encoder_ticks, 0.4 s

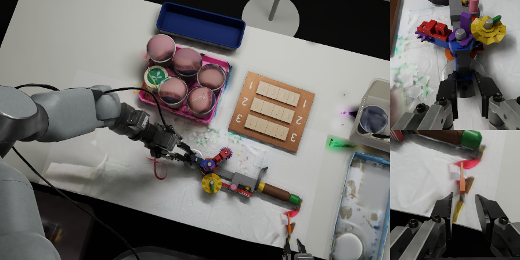R joints -98 46 -9 95 30 11 23, 202 -205 36, 68 19 -71, 27 -96 0, 27. L joints 8 -54 93 -55 -45 -35 34, 348 111 44, -10 -75 -66, -99 13 0, 17. Camera 142 42 1317, 22 6 -97, 26 -97 0
937,2568,1946,3130,2395,2175,2306,27,2139,1429,3101,1418,1536,1650,2438,17

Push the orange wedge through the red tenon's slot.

975,2595,1940,3095,2391,2158,2296,28,2139,1429,3101,1418,1536,1650,2438,0
